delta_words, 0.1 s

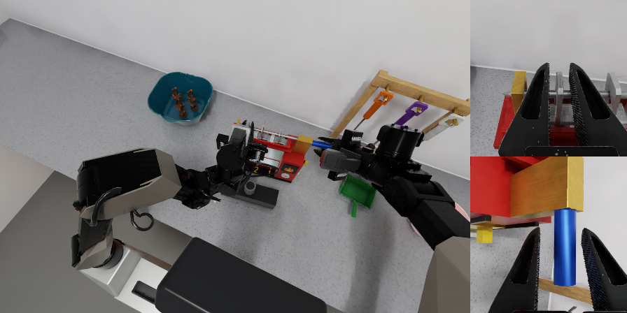R 227 521 276, -51 54 67, 20 -69 70, 33. L 36 503 328, 28 8 96, 96 -1 -28, 16. Camera 727, 0 91 42, 100 0 0

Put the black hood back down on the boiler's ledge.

R tipaway 0 open 1 L down 3 near 1 tipleft 1 open 1
